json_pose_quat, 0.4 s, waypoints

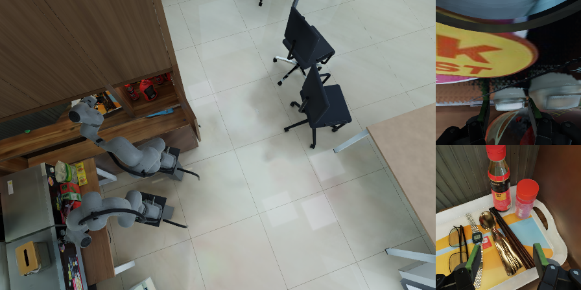R 374 -451 602, 21 -71 -67, -96 -29 0, 74. L 460 489 145, 74 0 -67, 45 -74 50, 56. Camera -619 173 2121, 6 -29 -95, -98 -21 0
{"right": {"position": [0.374, -0.451, 0.602], "rotation": [0.243, 0.735, -0.545, 0.324], "gripper": 0.074}, "left": {"position": [0.460, 0.489, 0.145], "rotation": [0.145, 0.852, 0.332, 0.379], "gripper": 0.056}}

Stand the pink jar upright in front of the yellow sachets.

{"left": {"position": [0.443, 0.483, 0.147], "rotation": [0.232, 0.829, 0.345, 0.374]}}
